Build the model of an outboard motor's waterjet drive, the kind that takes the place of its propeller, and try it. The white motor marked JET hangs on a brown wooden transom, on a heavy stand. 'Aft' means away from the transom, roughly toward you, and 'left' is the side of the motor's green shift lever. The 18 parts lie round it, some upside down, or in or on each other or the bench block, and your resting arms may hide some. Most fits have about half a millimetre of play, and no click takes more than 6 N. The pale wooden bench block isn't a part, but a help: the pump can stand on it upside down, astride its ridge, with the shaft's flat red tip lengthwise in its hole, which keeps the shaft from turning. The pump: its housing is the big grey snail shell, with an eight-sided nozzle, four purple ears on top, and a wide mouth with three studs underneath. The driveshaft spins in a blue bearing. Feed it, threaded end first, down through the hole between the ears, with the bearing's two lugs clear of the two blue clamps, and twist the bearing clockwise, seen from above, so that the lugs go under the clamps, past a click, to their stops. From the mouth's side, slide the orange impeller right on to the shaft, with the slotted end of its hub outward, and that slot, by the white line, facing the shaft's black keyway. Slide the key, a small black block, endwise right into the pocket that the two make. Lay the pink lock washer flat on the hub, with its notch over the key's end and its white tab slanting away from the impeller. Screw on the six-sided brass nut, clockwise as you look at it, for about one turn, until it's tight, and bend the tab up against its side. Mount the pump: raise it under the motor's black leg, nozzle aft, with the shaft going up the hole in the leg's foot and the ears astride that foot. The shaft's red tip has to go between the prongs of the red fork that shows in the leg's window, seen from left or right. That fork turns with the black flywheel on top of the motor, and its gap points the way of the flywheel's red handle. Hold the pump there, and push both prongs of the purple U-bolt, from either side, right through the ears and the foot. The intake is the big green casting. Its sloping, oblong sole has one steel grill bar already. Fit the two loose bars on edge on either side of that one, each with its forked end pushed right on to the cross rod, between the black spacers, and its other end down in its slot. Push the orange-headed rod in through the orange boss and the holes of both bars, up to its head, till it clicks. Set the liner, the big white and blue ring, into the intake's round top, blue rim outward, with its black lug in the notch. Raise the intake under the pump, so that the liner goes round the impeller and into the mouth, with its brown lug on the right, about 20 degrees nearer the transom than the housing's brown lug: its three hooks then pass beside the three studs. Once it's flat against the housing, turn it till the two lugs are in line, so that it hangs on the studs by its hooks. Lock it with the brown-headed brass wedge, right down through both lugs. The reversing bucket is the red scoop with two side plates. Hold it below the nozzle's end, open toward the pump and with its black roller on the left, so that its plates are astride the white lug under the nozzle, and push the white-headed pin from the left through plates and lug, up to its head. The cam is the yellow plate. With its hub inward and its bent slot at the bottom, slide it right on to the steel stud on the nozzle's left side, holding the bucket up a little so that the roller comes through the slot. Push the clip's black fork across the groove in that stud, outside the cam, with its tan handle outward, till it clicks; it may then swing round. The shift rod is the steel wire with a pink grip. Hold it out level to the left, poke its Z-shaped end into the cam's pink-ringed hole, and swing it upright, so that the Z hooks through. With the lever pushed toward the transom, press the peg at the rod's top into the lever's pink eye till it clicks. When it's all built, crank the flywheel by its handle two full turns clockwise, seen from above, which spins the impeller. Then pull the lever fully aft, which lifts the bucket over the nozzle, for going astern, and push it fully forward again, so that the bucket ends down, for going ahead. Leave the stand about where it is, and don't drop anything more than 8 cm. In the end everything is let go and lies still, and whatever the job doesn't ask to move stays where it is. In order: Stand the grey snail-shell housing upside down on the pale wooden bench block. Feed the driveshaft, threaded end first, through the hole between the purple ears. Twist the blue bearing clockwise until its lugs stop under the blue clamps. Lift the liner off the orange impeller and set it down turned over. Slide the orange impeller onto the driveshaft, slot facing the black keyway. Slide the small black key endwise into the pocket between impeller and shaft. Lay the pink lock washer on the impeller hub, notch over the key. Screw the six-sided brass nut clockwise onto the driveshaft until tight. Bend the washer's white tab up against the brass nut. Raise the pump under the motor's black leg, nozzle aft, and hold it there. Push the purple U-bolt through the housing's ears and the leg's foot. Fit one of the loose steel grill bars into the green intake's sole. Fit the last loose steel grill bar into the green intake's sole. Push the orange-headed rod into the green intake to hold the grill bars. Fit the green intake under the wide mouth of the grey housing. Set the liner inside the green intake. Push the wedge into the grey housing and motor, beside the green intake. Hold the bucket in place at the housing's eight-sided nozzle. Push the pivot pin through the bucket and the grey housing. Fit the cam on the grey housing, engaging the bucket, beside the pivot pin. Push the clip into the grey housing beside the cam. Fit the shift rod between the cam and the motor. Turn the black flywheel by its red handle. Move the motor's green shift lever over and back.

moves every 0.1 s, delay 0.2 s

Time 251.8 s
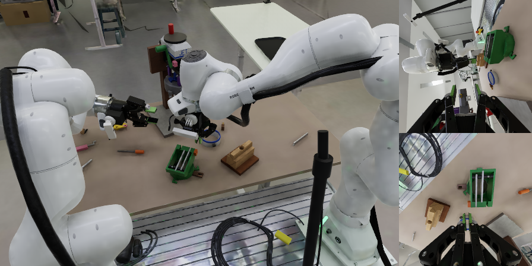C542 R498684445503600509405500532010e602580399 L458667460597503476501599514053e409595384

R520497507500500501505 L492499494505505500500
R525498509501500500505 L491500491507507500500
R537499513 L488498489508509501500
R524497507 L491498494504505501500
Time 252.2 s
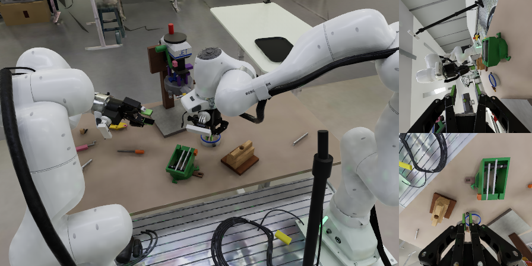C542 R508684448503600509405500532013e611578401 L455667455594506468502597524053e408595385

R521499507500501501500 L492500494505505500500
R525501509499502500500 L491500491507507500500
R536500513 L487499489508509501500
R524497508500501502500 L492499494505506501500
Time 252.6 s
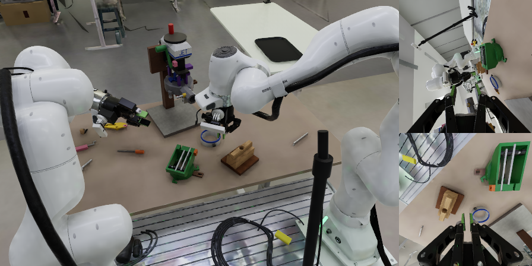C542 R519685451503600509406500533015e621577403 L451666452591510460503595533053e408595385

R521499506499503502500 L492500493505506500500
R525502509498505502500e520502496 L491499492507507500500
R536502514498505502500e528503495 L487499490509509501500
R523499507499502502500 L492498494505505501500
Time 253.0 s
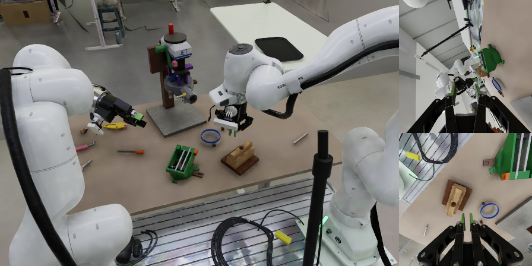C542 R530685455501600507407499537015e631578404 L447666448587515453506591541053e408595385

R520500504499503501506 L493499494505505501500
R525502508498506501506 L491499492507507500500
R537503513497507503505 L488498490509509501500
R524500508498503503500 L493498495505506500500
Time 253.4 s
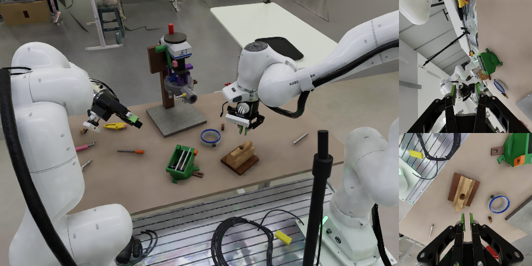C542 R540687459500600504410498543019e639579403 L444665445582521447509587549053e408594384

R521502506498503502500 L493500495505505500500
R524504509498505501500 L490500493506507500500
R535505513497506502500 L487498491508509501500
R523501508498503502500 L492497494505506501500
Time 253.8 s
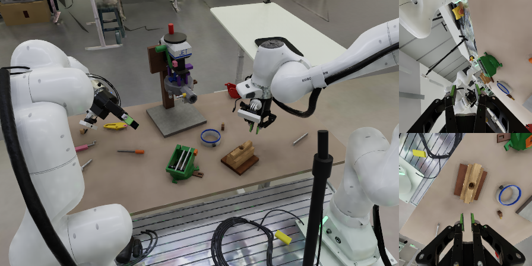C542 R551688462497600500413497550021e648581401 L440665443577527442514582556053e409594383

R521502505498503501500 L493499495505505501500
R525504508498505501500 L490500494507507500500
R536506513497507502500 L487498492509509501500
R523503507499503502500 L492498495505505501500
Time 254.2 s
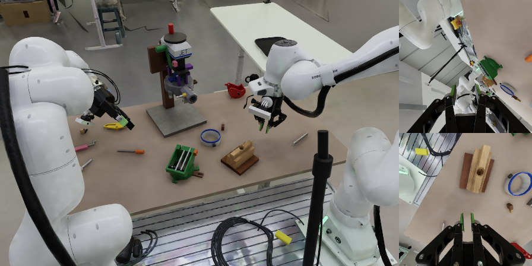C542 R561690466495600497417497555021e654583399 L437664440571534438519576562053e410592382

R520504506499503502500 L493499495505505500500
R525506508498505502500 L492501494506506500500
R536507513497506503500e510505488 L489499493508508501500
R523503507498503502500e506503491 L494498496505505501500
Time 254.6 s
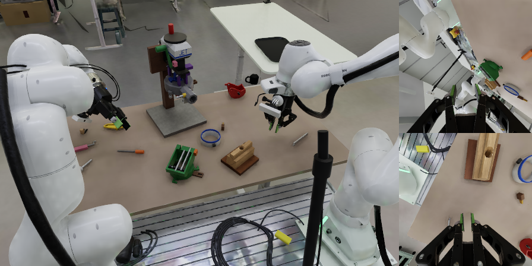C542 R572692469492599494421497561021e659585396 L433663438565540435524570567053e411591380

R519504506498503501500 L497501497502503501500
R524507508497505501500 L498502498502502500500
R536509512497507502500 L496501498503503500500
R522504508499503502500 L497500498
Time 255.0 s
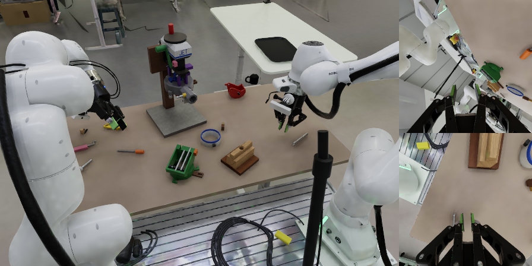C542 R582695473488599491426497567021e662586393 L430663436560545434528566570053e412589378

R519504506499503502500
R525508508497505502500
R536511513497506502500
R521506509499503501500
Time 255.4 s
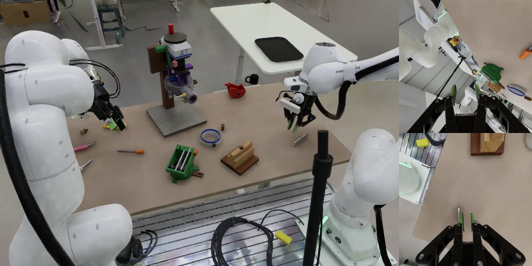C542 R593698476485598489431498572021e664587391 L430663435558547433529565571053e412589377

R515505507499503500500
R517506507498503501500
R522506508498503502500
R516504506499503502500
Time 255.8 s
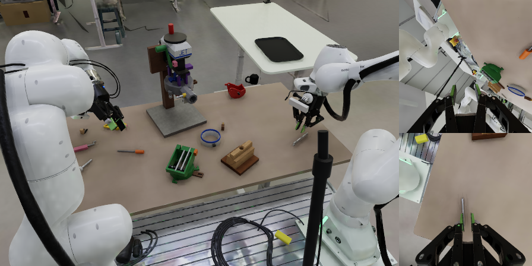C542 R602701479483598487435499576021e664588391 L430663435558547433529565571053e412589377

R511503504
R509502504499501500500
R508502504499501500500
R507501503
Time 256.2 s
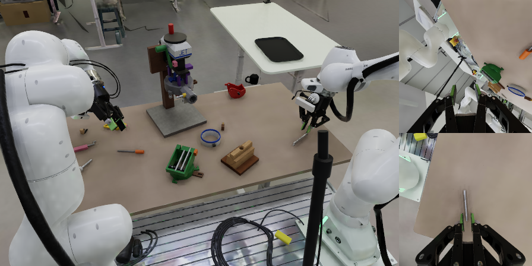C542 R608704481480597486438499578021e664588391 L430663435558547433529565571053e412589377

R507502503499501501500
R507501503
R507502504499501501500
R504501503
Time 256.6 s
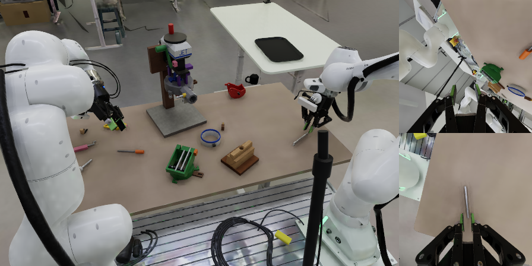C542 R611705482480597486439499579021e664588392 L430663435558547433529565571053e412589377

R503500502
hold
hold
hold
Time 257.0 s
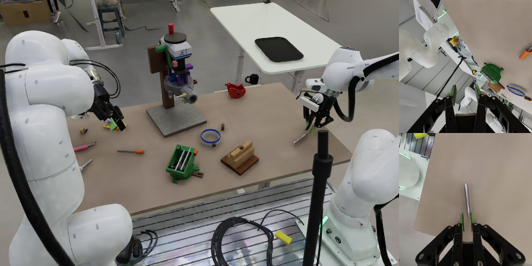C542 R612705483479597485440499580021e664588392 L430663435558547433529565571053e412589377

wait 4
R499502500
R498505499
R497509499
R497510499
R498510500
R498506500
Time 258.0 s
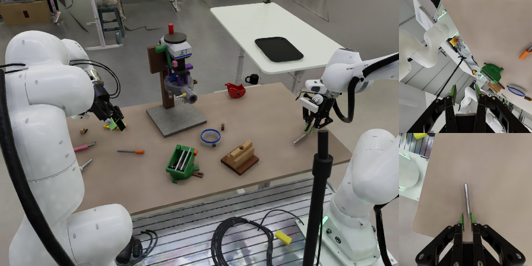C542 R612707482479596485440499580021e664587393 L430663435558547433529565571053e412589377

R499506500
R498507499
R498508499
R498506500
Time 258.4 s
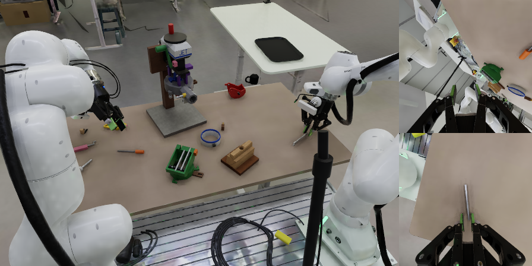C542 R611709482479597485440499580021e663587395 L430663435558547433529565571053e412589377

R499504501
R500502500
R500502500
R500501500500500500478
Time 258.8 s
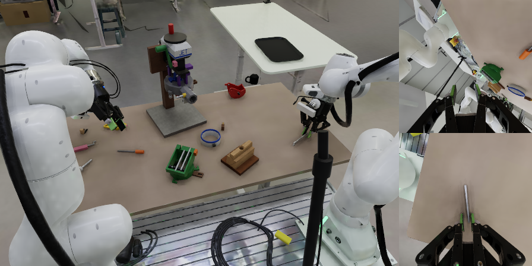C542 R611711482479597485440499580021e662587396 L430663435558547433529565571053e412589377

R500501500500500500478
R500501501500500500481
R500501501500500499491
R500501501500500499495
